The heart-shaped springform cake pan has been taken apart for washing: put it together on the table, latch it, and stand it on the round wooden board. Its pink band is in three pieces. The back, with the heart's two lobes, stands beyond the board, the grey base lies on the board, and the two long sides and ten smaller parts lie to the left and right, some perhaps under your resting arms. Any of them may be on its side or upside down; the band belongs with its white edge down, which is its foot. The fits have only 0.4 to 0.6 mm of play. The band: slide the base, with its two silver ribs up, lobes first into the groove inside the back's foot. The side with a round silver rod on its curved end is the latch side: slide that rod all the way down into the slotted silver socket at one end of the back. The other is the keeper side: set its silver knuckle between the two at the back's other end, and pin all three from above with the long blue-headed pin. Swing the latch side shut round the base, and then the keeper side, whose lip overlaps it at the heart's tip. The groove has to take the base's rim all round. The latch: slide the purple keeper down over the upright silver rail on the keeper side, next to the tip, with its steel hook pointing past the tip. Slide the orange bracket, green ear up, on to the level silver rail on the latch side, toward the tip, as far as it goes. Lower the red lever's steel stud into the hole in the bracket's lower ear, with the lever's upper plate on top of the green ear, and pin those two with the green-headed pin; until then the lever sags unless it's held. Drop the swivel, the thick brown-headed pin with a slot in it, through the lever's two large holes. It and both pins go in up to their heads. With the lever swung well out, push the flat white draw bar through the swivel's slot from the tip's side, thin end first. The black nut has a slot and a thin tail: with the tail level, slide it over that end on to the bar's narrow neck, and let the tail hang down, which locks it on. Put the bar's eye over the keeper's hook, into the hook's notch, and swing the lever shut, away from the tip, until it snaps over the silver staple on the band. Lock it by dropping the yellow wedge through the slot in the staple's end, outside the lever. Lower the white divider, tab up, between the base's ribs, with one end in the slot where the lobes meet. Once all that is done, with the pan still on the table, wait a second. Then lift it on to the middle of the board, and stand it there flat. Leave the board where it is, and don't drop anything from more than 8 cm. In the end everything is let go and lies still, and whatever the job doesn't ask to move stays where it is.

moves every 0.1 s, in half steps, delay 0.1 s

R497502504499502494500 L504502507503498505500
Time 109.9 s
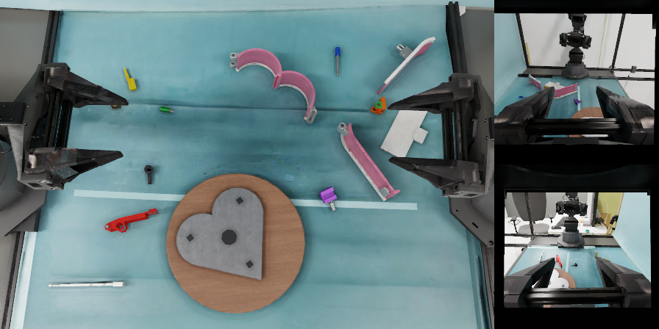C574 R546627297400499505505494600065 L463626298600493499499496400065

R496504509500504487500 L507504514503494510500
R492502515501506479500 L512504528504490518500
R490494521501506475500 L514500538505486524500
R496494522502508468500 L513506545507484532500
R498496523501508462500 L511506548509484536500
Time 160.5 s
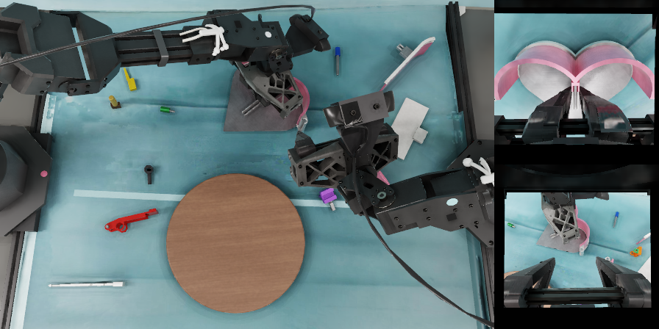C574 R531661311478564574596500529064 L511700341501600500565500424010

L501500497498498501508
hold
hold
hold
hold
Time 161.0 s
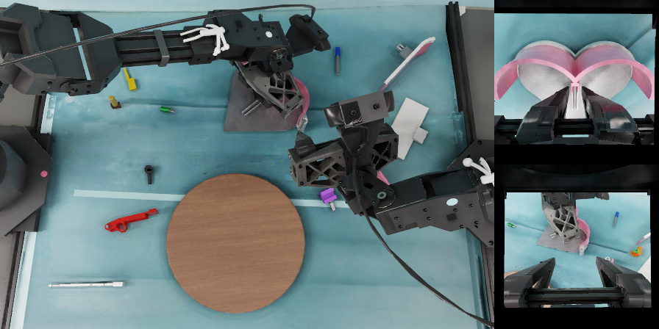C574 R531661311478564574596500529064 L511700341500600500566500425019

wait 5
R509504509496506500460 L500486500
R521508519490512503460 L500472500
R538516537482520504469 L500458500
R554520549476526505488 L501448502
R564524555474530506500 L479442493
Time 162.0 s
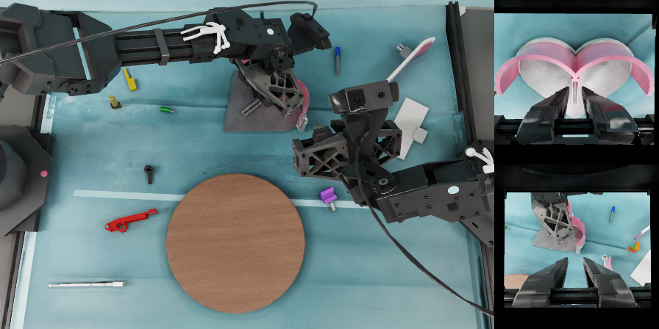C574 R534662315482569570598503522022 L511698340498600499566500425019

R565526555471532505500 L454442485
R547520537479522504500 L457458486
R542518530483518502500 L449464483
R543518528483516502500 L437466478
R547520535481518503500 L429458475
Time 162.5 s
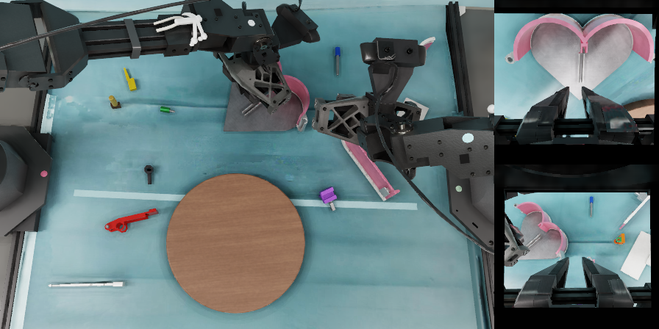C574 R545666325492580559600509500020 L502688337500600500566500425019

R555522544478524504500 L430462477
R562526547473528504500 L434466479
R546522533481520503500 L454480485
R547522535479520504500 L474492493
R554526536475522504500 L489500496
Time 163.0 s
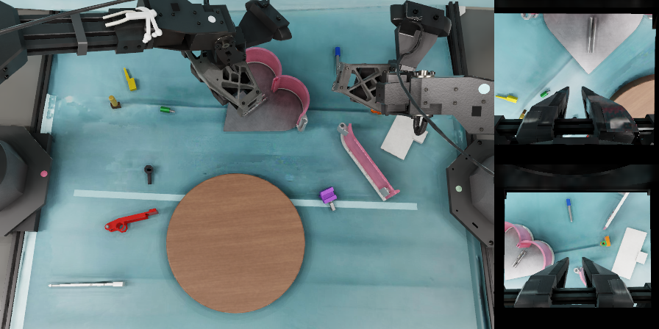C574 R554670334498588548598512482020 L491681334501600500566499425019

R545520531481520503500 L490502498
R548522534479524504500 L492502497
R550526533476522505500 L492502497
R544522530482520504500 L495502498
R547522532479522504500
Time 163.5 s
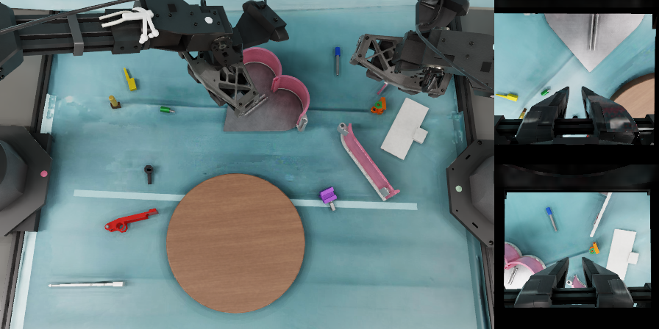C574 R563673343502594534593511465020 L490682333500600500566500425019

R550526533476522505500
R542522530479522504500
R543524532479524504500
R538524530478522504500
R534520532482520504500
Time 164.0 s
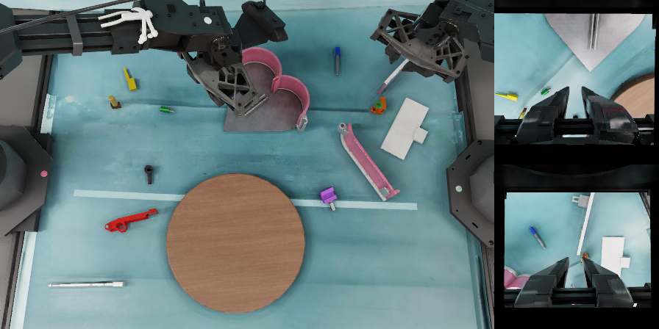C574 R573677350503598519586507449020 L490682333500600500566500425019

R529518530482518504500
R521516525484514504500
R522516522486514503500
R520512521488512504500
R513510516491510504500
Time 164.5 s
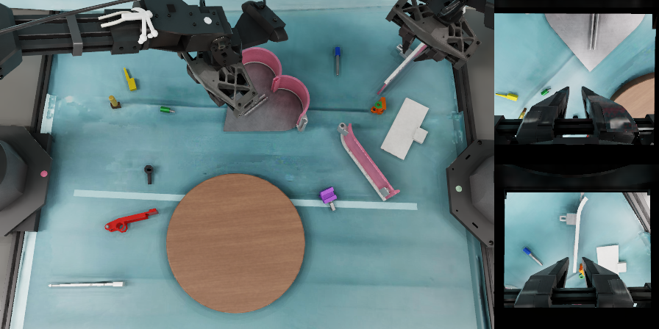C574 R580680357503600508579503438020 L490682333500600500566500425019

R509508513493508504500
R508508512492506502500
R507508510492506502500
R508508512493506504500
R510510511493506504500
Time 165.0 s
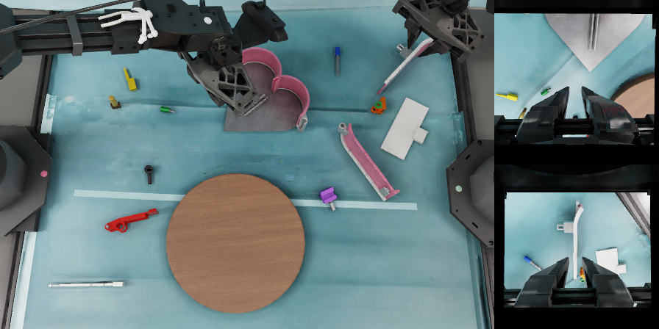C574 R583681360502600502575500434020 L490682333500600500566500425019

R504506509496504502500
R500504504
R496504502
R496504500
R496504500
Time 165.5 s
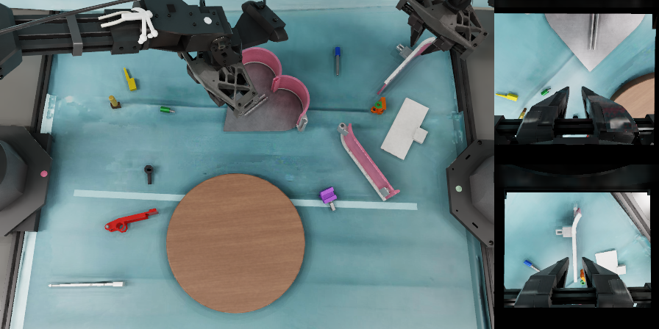C574 R584681361501600501574500432020 L490682333500600500566500425019

R496502500
hold
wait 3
R499514498
R499524498
R498524496
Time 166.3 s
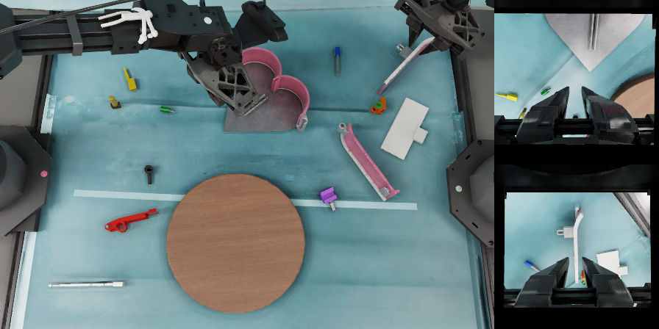C574 R583683362501600502573501432020 L490682333500600500566500425019

R502526490
R503526487495500498500
R504520487
R505516488
R506516490
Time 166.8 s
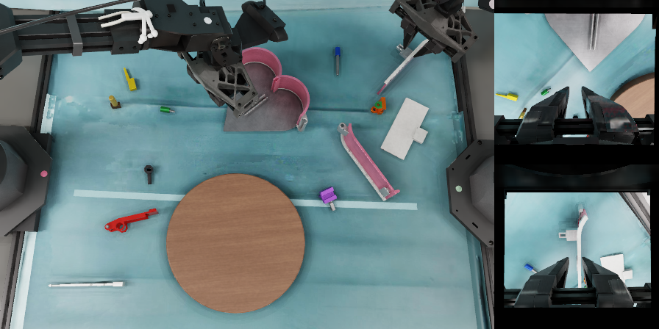C574 R583686362500600501573500432020 L490682333500600500566500425019

R506518490
R507518487
R507518487
R507520487
R508516489
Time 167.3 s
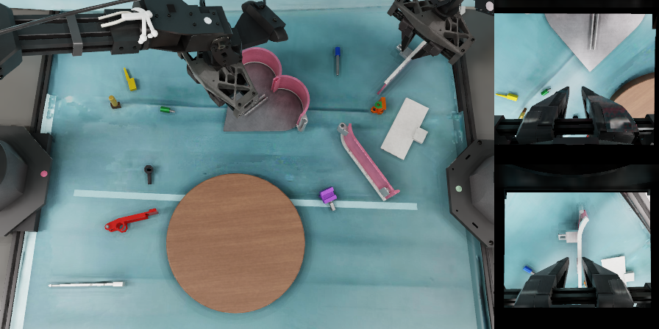C574 R583688362500600501573500432020 L490682333500600500566500425019

R508510489
R507508487
R508506489
R508508489
R508508489
R506504490
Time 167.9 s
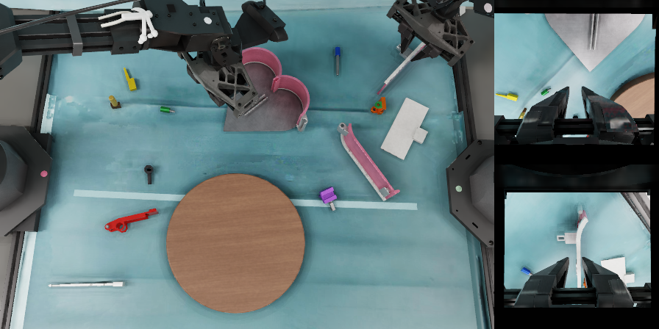C574 R583690361501600500573500432020 L490682333500600500566500425019

R504502496
R502500499
hold
hold
R500500500500500500488
R499500498501500502488
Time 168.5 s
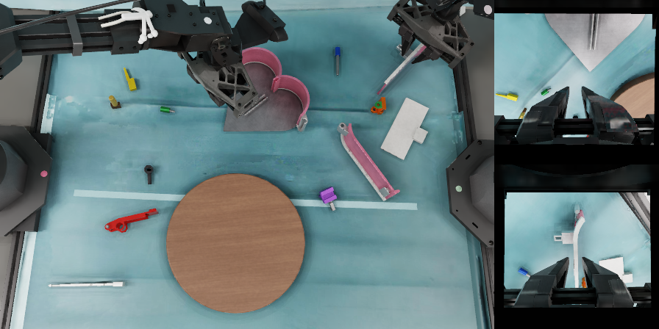C574 R583690361501600500574499432014 L490682333500600500566500425019

R500500500500500500495
hold
hold
hold
R498498501501500502493
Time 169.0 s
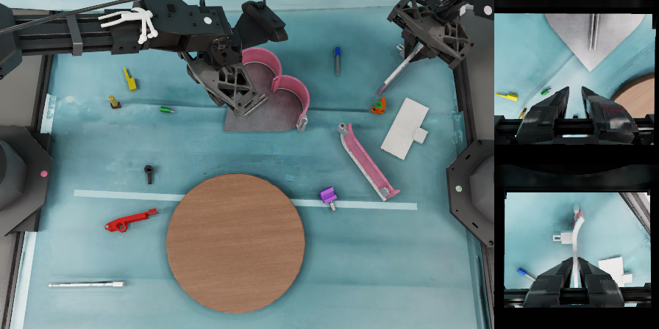C574 R584690361501600499574499432007 L490682333500600500566500425019

R498498501501500502493
R499498503501500502495
R500498500500500500495
R500498500500500500495
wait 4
R499482503 L502496499504498496500
R499464503 L503496496509498491500
R498450505 L502492495513494482500
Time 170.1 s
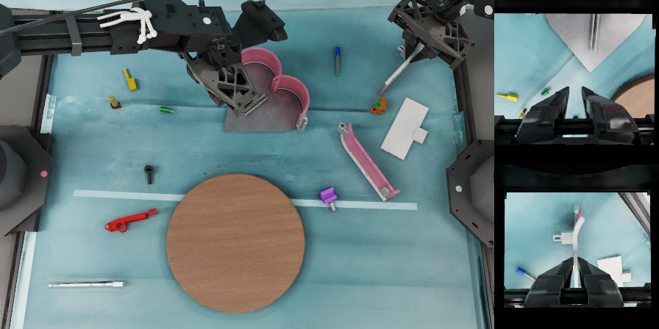C574 R584689360501600498574498432006 L490682334502600501567500426019

R496442509 L504488489519494475500
R485456501509498509495 L504486487520492468494
R476472492515496517495 L506484486521492462494
R462482481521496525495 L506484486518494460500
R453486468522494531495 L505486484515496459500
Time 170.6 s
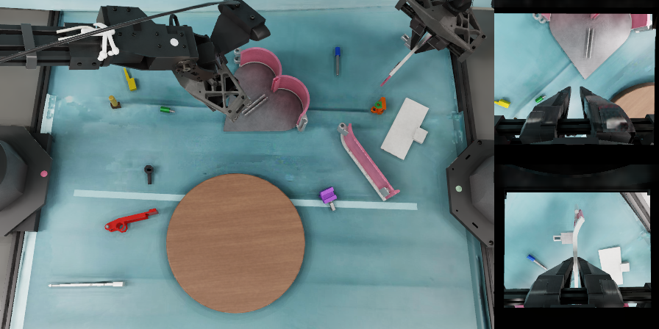C574 R582680360495600504573506432006 L491678332524596516572494431013

R445484461524492535495 L505486484513496458500
R441484458525492537495 L507486483510496457500
R440482456528492538495 L506486481505498457500
R437482455526492538495 L506488481503500456500
R436482453525490537495 L505488479496502457500
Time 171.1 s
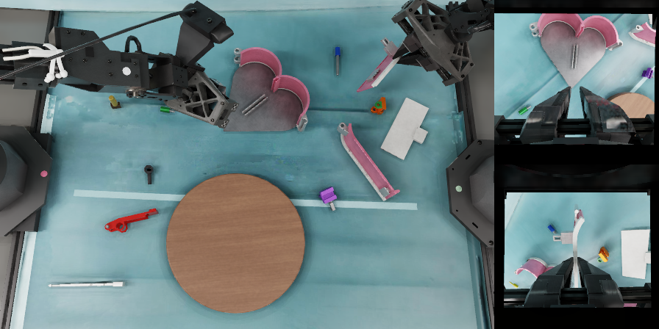C574 R570676351468592522570539440006 L492673330553581524570474434013

R436482452525490537495 L505488479495504458500
R433482451523490538495 L504488482490502458500
R432482449522490536495 L504492485487502462500
R453490463514492524495 L501498493489502474500
R453490463513492522495 L501500493488502477500
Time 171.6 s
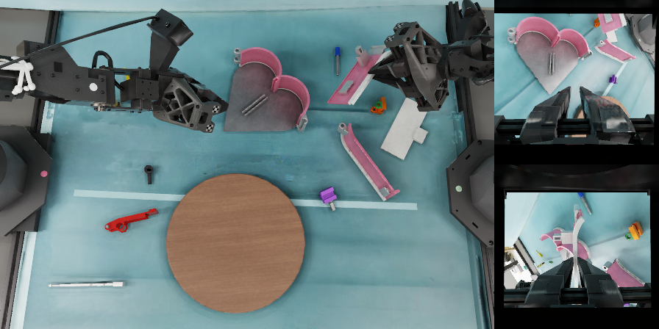C574 R556671341442574534559567455006 L494668325577561519557449436013

R447486462514494524495 L501498493486506476500
R446486460514492524495 L499498494487506479500
R445486456513492522495 L500498491488506481500
R442488455513494522495 L499500489486506480500
R437490451515494521495 L500500491481506480500
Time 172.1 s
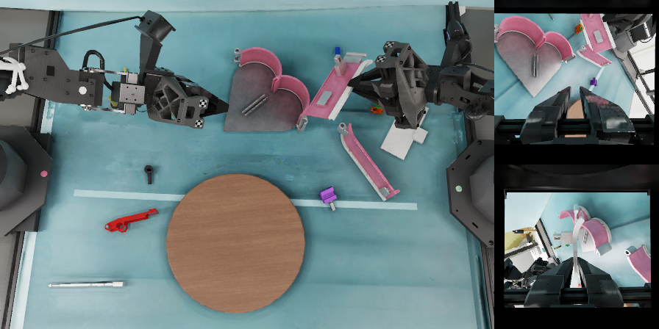C574 R543665331426556538545583466006 L494665322589545510542431441013

R458500465511496513495 L500506496487504488500
R460500469510498511495 L500510496487504491500
R452496466513500513495 L501510493483506488500
R437490451517498516495 L499508494479506486500
R447488462515498513495 L498510496486506489500
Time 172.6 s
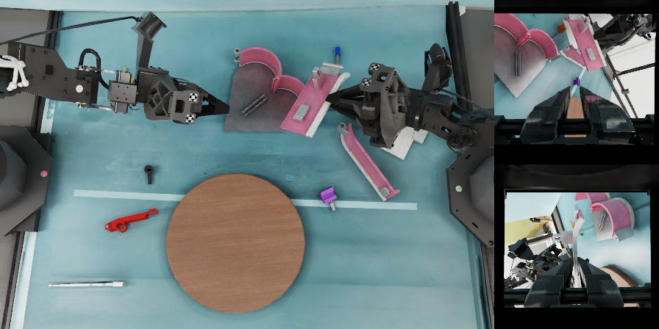C574 R533663322419542541534590474006 L495662321594534502530419449013

R446484464515502513495 L498510496485506492500
R439480463519506515495 L499508494481508489500
R428476451521506519495 L498508492479508488500
R447484462516502514495 L500510496483506493500
R449484465516506514495 L500508496480508492500
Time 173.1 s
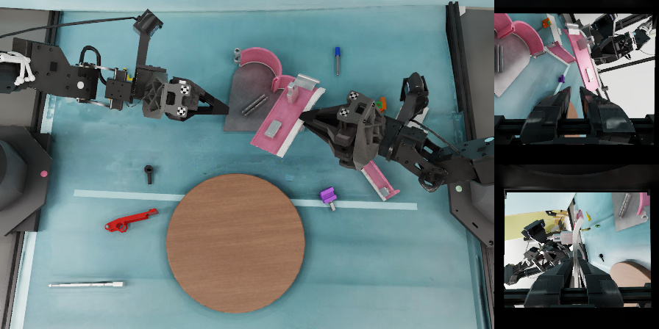C574 R521659313417529547523596483006 L495660319597524493519411458013

R451484469516512514495 L500508496479508490500
R449482461519510515495 L500506496479508490500
R459486467515506513495 L498508496484506495500
R464488473512506510495 L498506496481508494500
R470492479511508508495 L500506496479510493500
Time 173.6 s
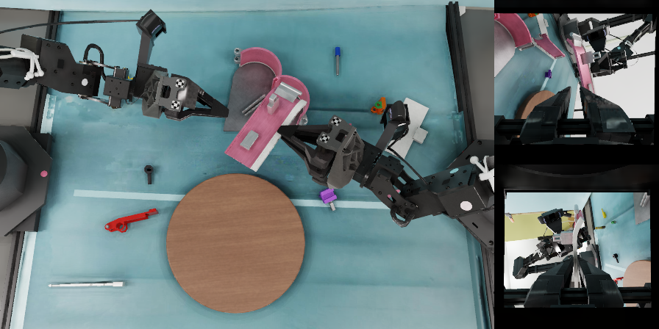C574 R513656308419517556513599489006 L495659317598515483509405470013

R474490479511506508495 L501504497480510492500
R479494479510504506495 L503502501483508493500
R484496486508502503495 L504498498477512489500
R489498492505500502495 L505494497471516487500
R492498493 L504496500479512488500
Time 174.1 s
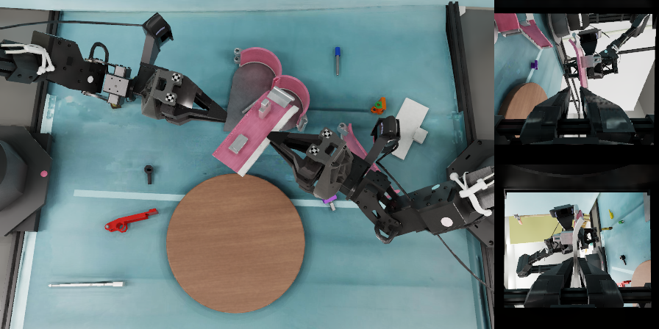C574 R510655306421512560509599492006 L495658315596505474501401485013

R494498492 L503498501479512490500
R494498492 L502498499478512491500
R494498492 L503498501480512492500
R495498494 L503498501483510493500
R496498497 L503500505489506496500
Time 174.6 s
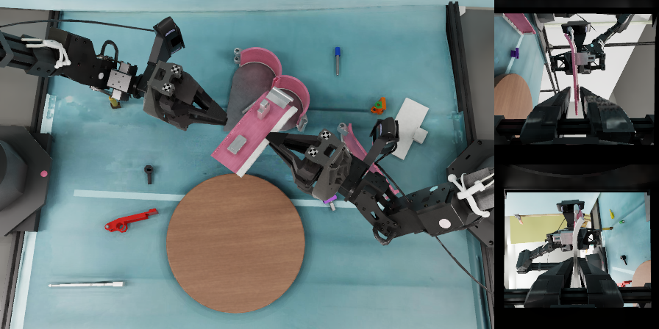C574 R510655305421511560508599493006 L495656313593493463493400502013

L502504508
L502506508
L504508507
L504506507
L503504505
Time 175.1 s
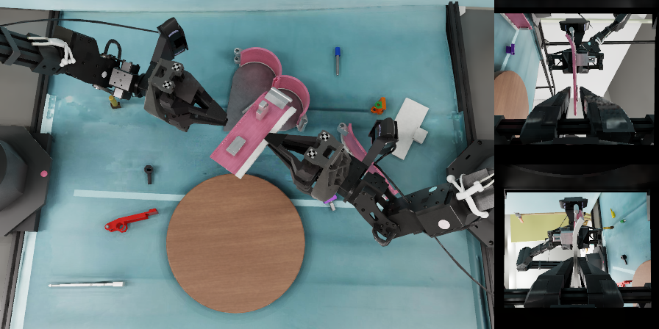C574 R510655305421511560508599493006 L495656313592492462493400504013

L500502504
hold
hold
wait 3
L513498496
L525498492
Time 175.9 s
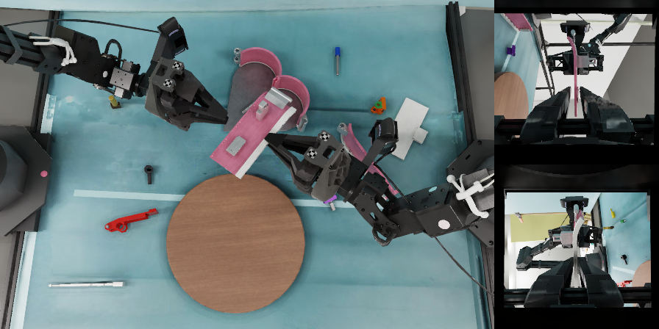C574 R510655305420511560508599493006 L495656314592491463493400505013

L524500490
L522502482
L520500486
L518500487
L516500487
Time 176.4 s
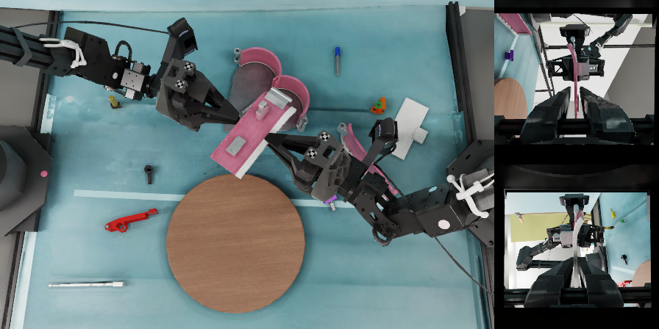C574 R510655305420511560508599493006 L499656314593491463492400504013

L517500485
L517498485
L517498485
L512500487
L505500488
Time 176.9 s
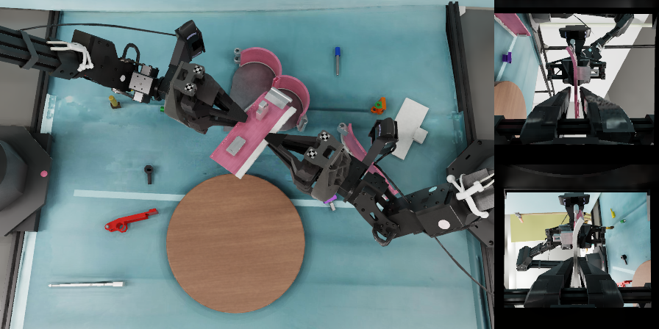C574 R509655305420511560508599493006 L503656312593491463492400504013

L503500492
L503500492
L503500492
L503500492
L501500493
L502500495
hold
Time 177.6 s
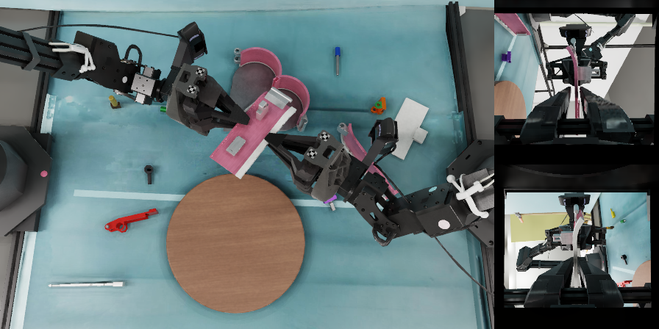C574 R509655305420511560508599493006 L503656312592491463493400504013

hold
L500500500500500500494
L500500500500500500494
hold
hold
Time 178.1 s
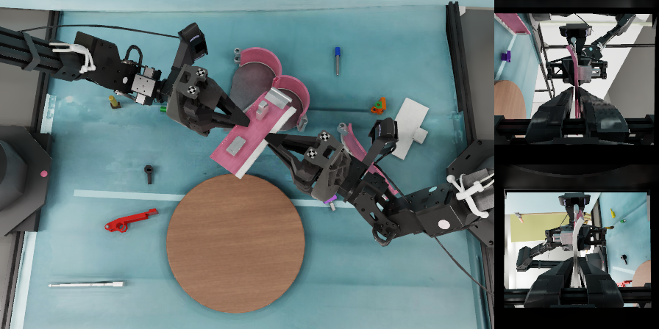C574 R509655305420511560508599493006 L503656311592492463493400504005

hold
hold
L500500500500500500496
hold
hold
hold
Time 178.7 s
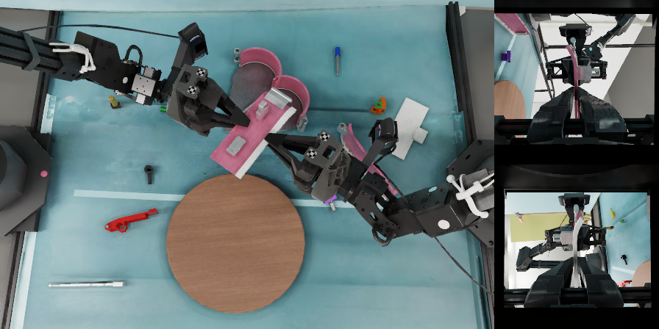C574 R510655305421511560508599493006 L503656311592491463493400504003

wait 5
R499498498500500500514
R500500500500500500509
R501500502500500500505
hold
hold
hold
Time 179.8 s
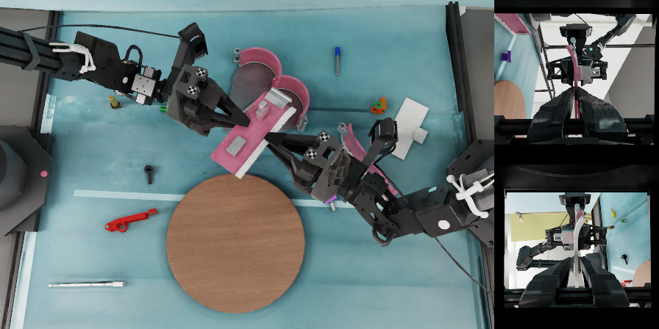C574 R509655305420510559508599494014 L503656312592492463493400504003

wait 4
R516498487
R532496475
R545492464
R551490463
R538498477506502495500 L500502500504496503498
R524506490508504489500 L503502501509494504498
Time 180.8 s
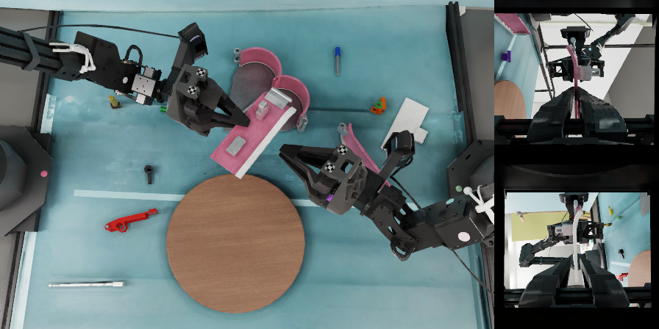C574 R516654300421511560509599493014 L503656312593492463493400504003

R518514500511504481500 L504506500520488508498
R516516501514506475500 L505506502527486509498
R519520497516506470540 L504510500534484514498
R519522493517508467540 L505512502538482517498
R515524490518508464538 L506512504538482519498
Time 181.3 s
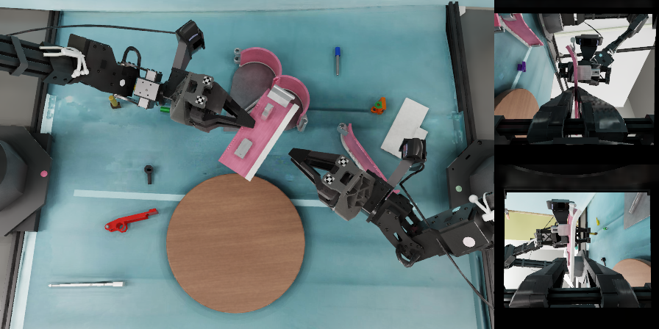C574 R520658299426519565527596503037 L506658312596504471500401486003

R515526490520508463518 L506514504538482519498
R516530492520508463507 L504516504539484521498
R516532492519508462500 L505516506538484523498
R517532494519508462500 L507514505538486523498
R517532494521508461500 L510510506538488523498
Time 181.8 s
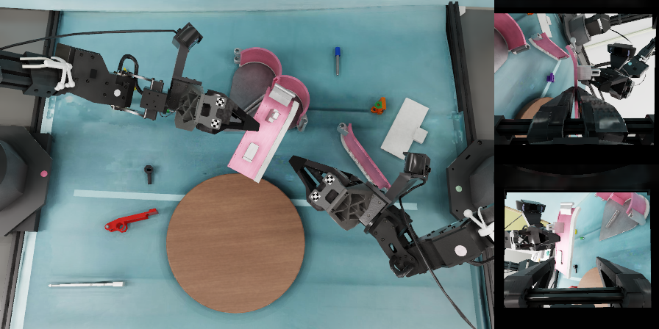C574 R524665298439530574557581515064 L508663313595529489521413456003

R517530494521508461500 L513506507537490524498
R517530494520510463500 L513506507534492528498
R517530494520510463500 L513506509533494530498
R519530493520508463500 L512504510534494532498
R519530493521508461500 L513504507532496533498
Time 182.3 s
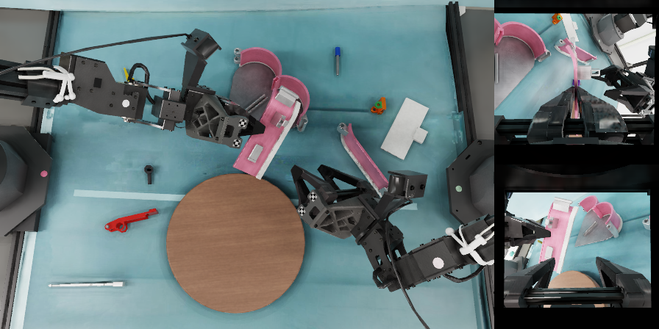C574 R528672298454534582580557521064 L510666314586550505542434437003

R518530491521508461500 L513506507529498535498
R519530493521508462500 L513512507526500538498
R519528493520508463500 L512514505522502540498
R519528493520510463500 L512514505519502542498
R519528493521510462500 L511512504517504543498
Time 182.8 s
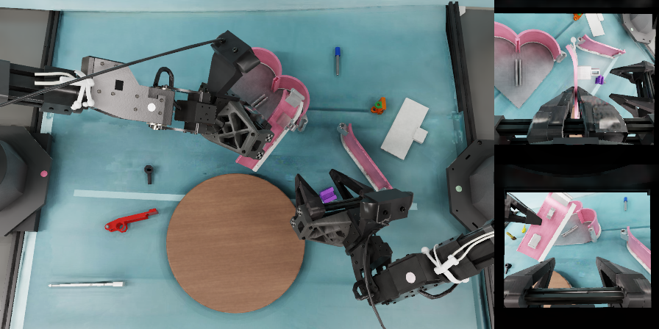C574 R532678297469533589593529522064 L513669315571569516555459427003

R517524494519508466500 L512512505513506543498
R515520495517506471500 L512512505511506544498
R513516494513506478500 L512512505506508544498
R509512496509504482500 L511510504504510545498
R504506496504502491500 L510508502501510542498
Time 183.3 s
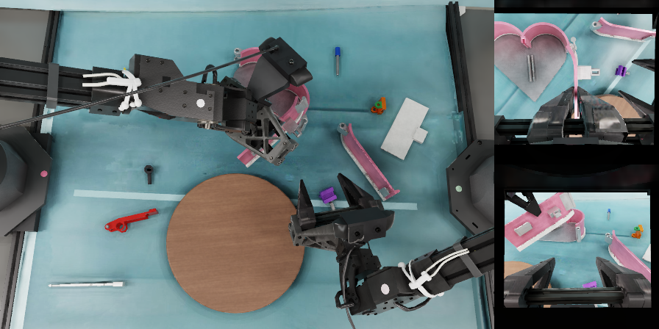C574 R535682296481528594598503519064 L515674316545587519561486422003

R503502496 L508504503499510538498
L506500504498508528498
L504496507498506519498
L502494508499504512498
L502492508498504510498
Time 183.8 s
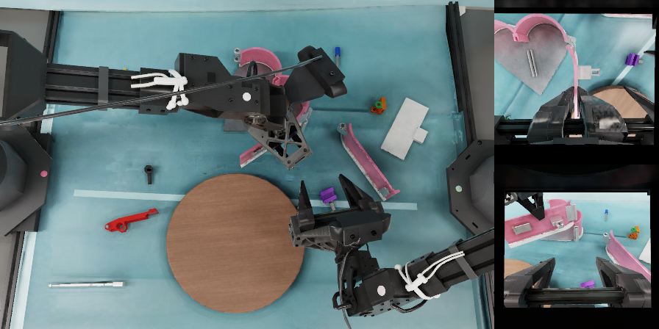C574 R535683296482527595598500518065 L517677314523596514556499417003

L501496511
L500502513
L499500516
L499500516
L496504515
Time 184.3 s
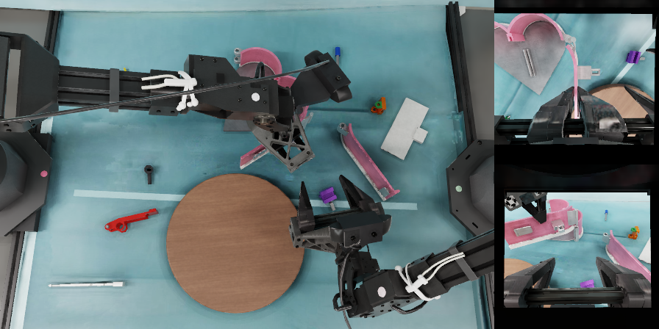C574 R535683296482527595598500518065 L517678314521597513554499416003

L495508516
L492506515
L492502515
L492498515
L492498515
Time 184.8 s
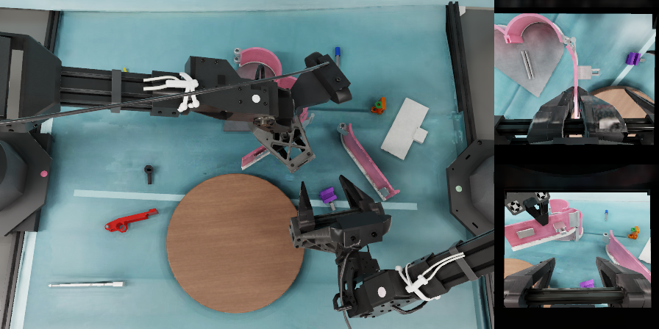C574 R535683296482527595598500518065 L518679314522597513554499416003

L492496515
L493498513
L496496509
L497496504
L500494500
L500494500
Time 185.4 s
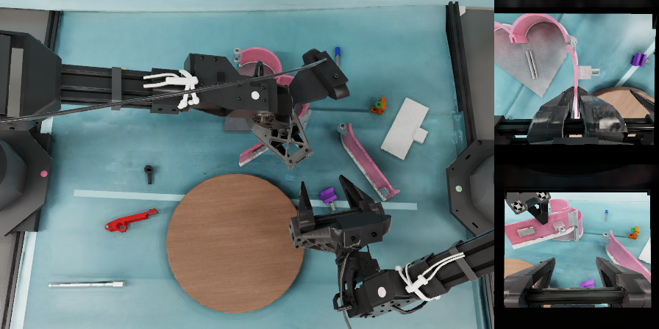C574 R535683296482527595598500518065 L517680316520597514555500417003

L500494500
L502494499
L502494499
L502494499
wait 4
L502502499
L501506497502498499498
L499510498
